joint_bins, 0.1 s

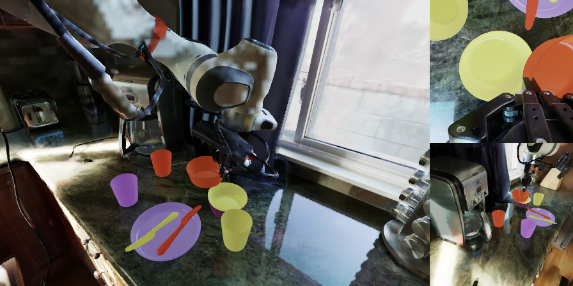R joints -14 16 0 -106 14 118 -28, 605 -98 136, 0 22 -98, -11 97 22, 2. Camera 217 -400 493, 67 58 -47, 66 -75 2

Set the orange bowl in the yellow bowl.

125 132 127 133 128 126 124 0
